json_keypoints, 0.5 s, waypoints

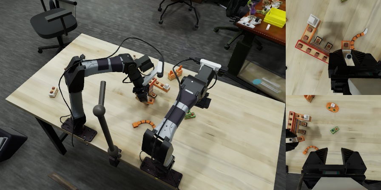R 268 -265 266, 48 5 -88, 6 -100 -3, 51. L 284 -26 132, 8 -39 -92, -94 -34 7, 31. Camera -382 -345 1064, 56 29 -78, 47 -88 0
{"right": {"points": [210.9, -271.9, 370.9, 266.1, -230.1, 266.7, 270.2, -300.7, 264.6]}, "left": {"points": [274.2, 21.7, 242.0, 259.9, -34.3, 133.8, 307.4, -16.9, 130.4]}}

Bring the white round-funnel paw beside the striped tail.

{"right": {"points": [210.9, -271.9, 370.9, 266.0, -230.2, 266.7, 270.2, -300.7, 264.6]}, "left": {"points": [278.6, -30.9, 173.9, 280.6, -92.3, 70.3, 300.7, -88.7, 70.5]}}
